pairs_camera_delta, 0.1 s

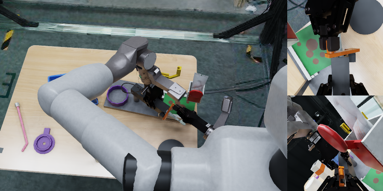R 121 44 1094, -77 -56 31, 44 -12 89, 11. L 48 27 1143, 20 61 76, -64 67 -37, 35. Camera 1115, 0 -49 -87

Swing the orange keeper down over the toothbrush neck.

R: position x=+4 y=+1 z=+11 rotation rx=-7.3 ry=-5.1 rz=+2.4 grip=-11 | L: position x=+2 y=+3 z=+0 rotation rx=-0.4 ry=+0.3 rz=+0.2 grip=-5
